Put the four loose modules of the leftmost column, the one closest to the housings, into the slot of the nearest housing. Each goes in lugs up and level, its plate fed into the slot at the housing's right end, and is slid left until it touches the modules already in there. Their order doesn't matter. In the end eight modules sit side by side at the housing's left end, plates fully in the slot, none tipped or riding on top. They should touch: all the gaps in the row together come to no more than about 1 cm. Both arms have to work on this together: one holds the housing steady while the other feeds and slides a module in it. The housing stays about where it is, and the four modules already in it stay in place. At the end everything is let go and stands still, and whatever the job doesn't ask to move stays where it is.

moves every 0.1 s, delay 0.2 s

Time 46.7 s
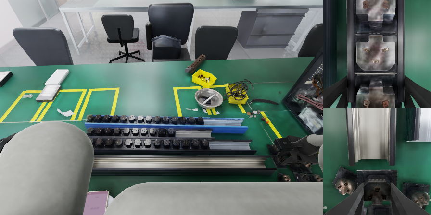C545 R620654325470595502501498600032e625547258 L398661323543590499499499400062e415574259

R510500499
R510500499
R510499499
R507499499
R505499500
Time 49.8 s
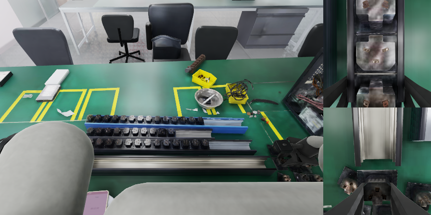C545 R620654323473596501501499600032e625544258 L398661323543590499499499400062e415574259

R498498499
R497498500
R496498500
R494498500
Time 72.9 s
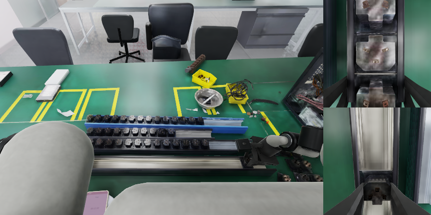C545 R585653324473596501503500600032e625549258 L398661323543590499499499400062e415574259

R465498501
R465498501
R465498501
R466498502e492517506
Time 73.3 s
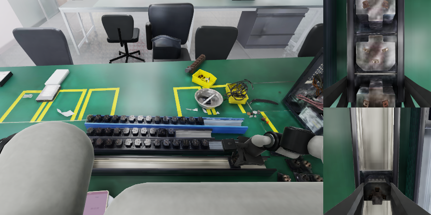C545 R572653324473596501502500600032e623557257 L398661323543590499499499400062e415574259

R468498502e491514508
R471496505
R471497505
R469497503
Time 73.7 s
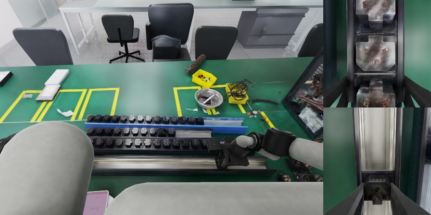C545 R560653323473596500502500600032e620565259 L398661323543590499499499400062e415574259

R467497502
R466497502e487512514
R466497503e486511517
R468496506
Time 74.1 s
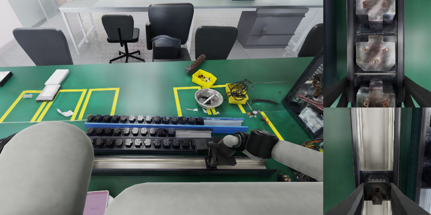C545 R548653323473596500501500600032e616573261 L398661323543590499499499400062e415574259

R465496505
R464496503
R464496504
R465496505
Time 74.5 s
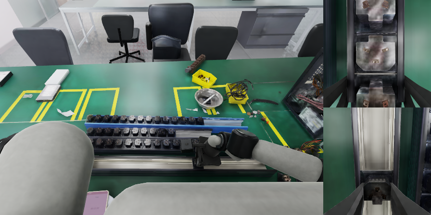C545 R536653323473596500502500600032e609578267 L398661323543590499499499400062e415574259

R464496504e478509519
R464496503e478508519
R466496505
R465496505
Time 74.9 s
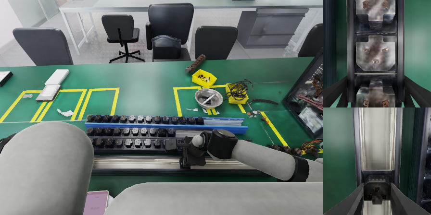C545 R523653323473596500501501600032e601583273 L398661323543590499499499400062e415574259

R465496504
R465496504
R465496503
R465496503
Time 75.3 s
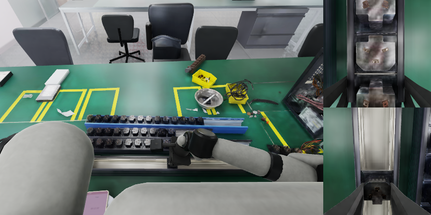C545 R512653323473596500501501600032e593587278 L398661323543590499499499400062e415574259

R465496503
R466496503
R465496502
R466496502
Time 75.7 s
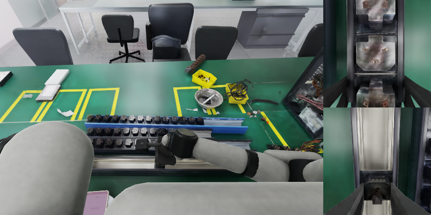C545 R500653324473596500501500600032e583590283 L398661323543590499499499400062e415574259

R466496502
R466496502
R466496502
R466496501
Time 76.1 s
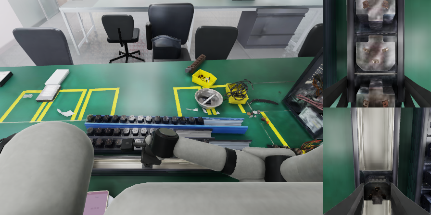C545 R486653324473596500501500600032e570592287 L398661323543590499499499400062e415574259

R466496501
R466495502
R466495502
R468495502
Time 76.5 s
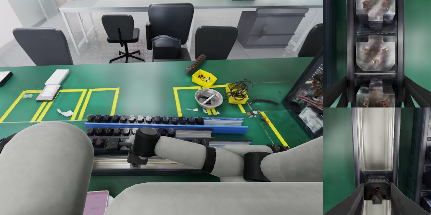C545 R474653324473596499501501600032e559593289 L398661323543590499499499400062e415574259

R468495501
R469495501
R470495501
R471495501
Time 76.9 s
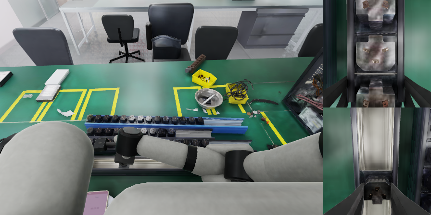C545 R463653324473596500501501600032e548592289 L398661323543590499499499400062e415574259

R472495502
R473495502
R475495501
R482495500
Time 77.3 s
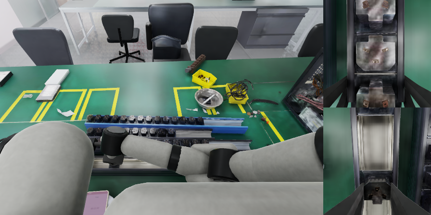C545 R454653324474596500501501600032e539590289 L398661323543590499499499400062e415574259

R485496500
R485496501
R484495501
R488495501
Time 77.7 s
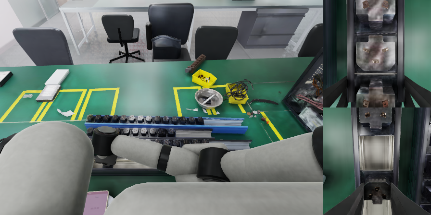C545 R448653324474596500501500600032e533589288 L398661323543590499499499400062e415574259

R490496501
R489496502
R488496502
R492496501
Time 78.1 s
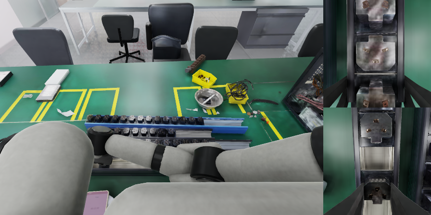C545 R445653324473596500501500600032e529587288 L398661323543590499499499400062e415574259

R493496501
R492497501
R493496501
R495496501
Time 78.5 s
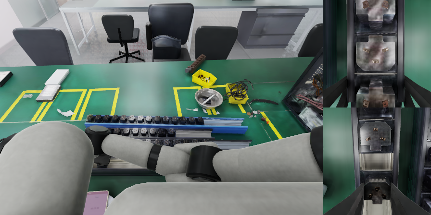C545 R443653324473596500501500600032e527586288 L398661323543590499499499400062e415574259

R496496501
R497496501
R497496501
R497497501
R497497501
R497496501
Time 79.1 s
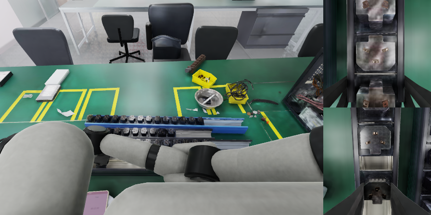C545 R442653324473596500501500600032e526586288 L398661323543590499499499400062e415574259

R498497500
R499498500
R499498500
R499498500
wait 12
R497499500
R494499500
R493498501
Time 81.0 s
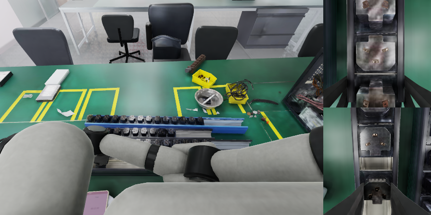C545 R441653324473596500501500600032e525586288 L398661323543590499499499400062e415574259

R493499501
R493499501
R494499501
R495499501
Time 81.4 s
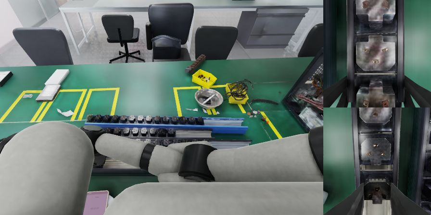C545 R439653324473596500501500600032e522584287 L398661323543590499499499400062e415574259

R496499501
R497499501
hold
hold
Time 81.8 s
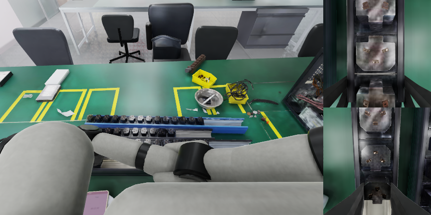C545 R437653324473596500501500600032e520582287 L398661323543590499499499400062e415574259

hold
hold
R501499501501500500519
R501499500501500500519
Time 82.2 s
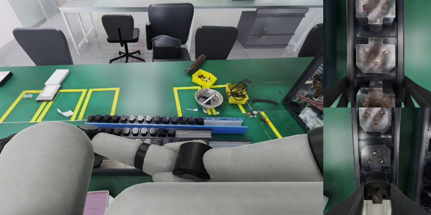C545 R436653324473596500501500600032e520582287 L398661323543590499499499400062e415574259

R502500500500500499512
R504504499
R503502499
R502501499
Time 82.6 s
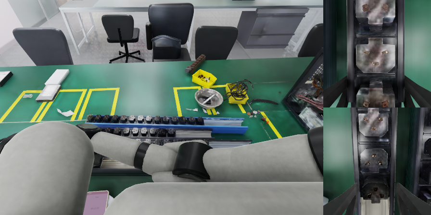C545 R435652324472596501501499600049e520582287 L398661323543590499499499400062e415574259

R506499499
R509497499
R515495499
R520494498
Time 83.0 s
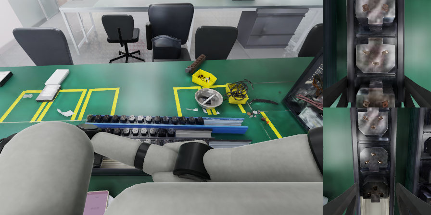C545 R436652325472596501501499600049e520582287 L398661323543590499499499400062e415574259

R522494498
R522495498
R522495498
R522495498
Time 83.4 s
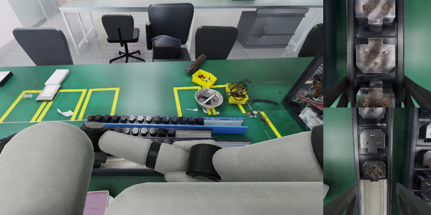C545 R442647325472596502501498600049e528586289 L398661323543590499499499400062e415574259

R522495498
R523496497
R524496497499501499500
R525497497
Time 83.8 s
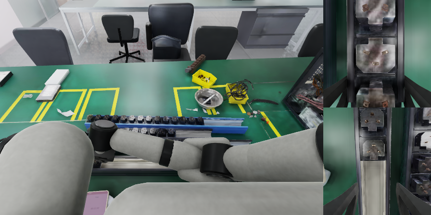C545 R449644325472596502501498600049e536587291 L398661323543590499499499400062e415574259

R527498496
R528499496498501499500
R530500496498502498500
R531501496498503498500
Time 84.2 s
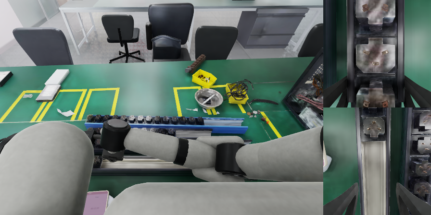C545 R458642324471596503502497600049e545588292 L398661323543590499499499400062e415574259

R532501496499503499500
R533502495498502499500
R536504496498503498500
R537503495498503498500
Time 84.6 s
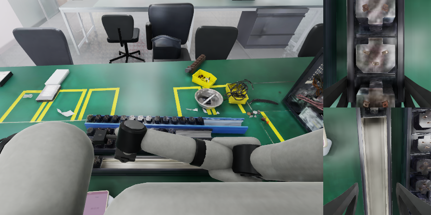C545 R469641323472596504505498600049e555590292 L398661323543590499499499400062e415574259

R537502496499503498500
R538502496499503498500
R538502497499504498500
R538502497499504498500
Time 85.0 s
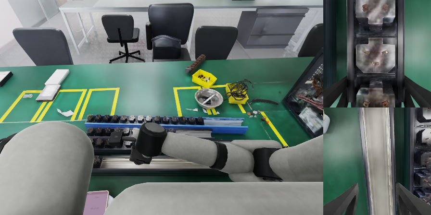C545 R482641322473596504508498600049e567590290 L398661323543590499499499400062e415574259

R538502496498504499500
R538502496498503499500
R537503495499503498500
R535503494499503499500
